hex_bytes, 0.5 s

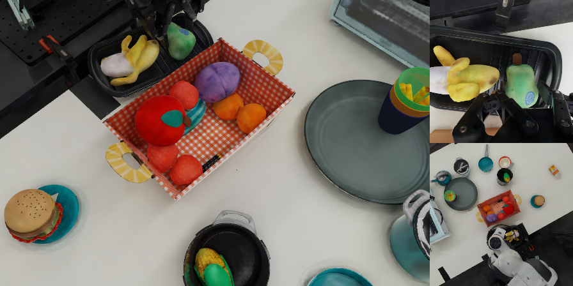R -75 521 526, 0 100 0, 77 0 64, 60. Camera 563, 1 88 47, 100 -1 0

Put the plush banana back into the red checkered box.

8087E76107FC7F66F450D
